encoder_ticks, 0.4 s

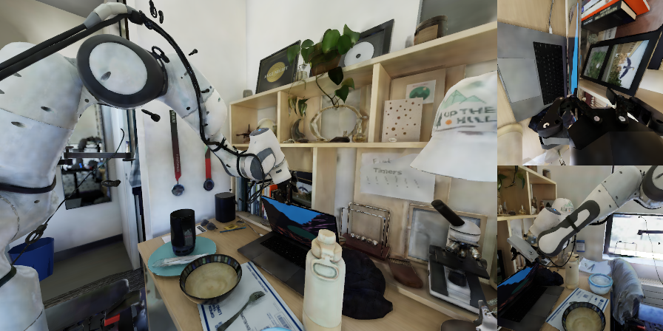R joints -22 26 18 -106 -12 168 88, 780 -55 252, 59 2 -80, 80 4 59, 70. Camera 161 -484 482, 65 75 -12, 76 -65 -1
1795,2346,2256,837,1908,3964,3055,70

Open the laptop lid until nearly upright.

1824,2427,2243,970,1907,3926,3057,70
